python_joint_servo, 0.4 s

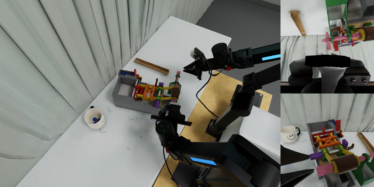R joints 14 58 23 5 -3 5, 312 -158 205, 79 30 -53, -27 95 14, 20. L joints -11 84 16 43 54 22, 269 65 189, 38 -89 -25, 92 39 1, 37. Camera 192 420 874, 30 -42 -86, -83 -56 -1
right.servo_j([0.239, 1.014, 0.398, 0.083, -0.056, 0.089])
right.gripper.move(0.020)
left.servo_j([-0.199, 1.463, 0.283, 0.757, 0.946, 0.390])
left.gripper.move(0.037)

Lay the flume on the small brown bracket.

right.servo_j([0.189, 1.205, 0.639, -0.115, -0.063, 0.657])
right.gripper.move(0.029)
left.servo_j([-0.035, 1.217, 0.398, 0.350, 0.730, 0.305])
left.gripper.move(0.045)
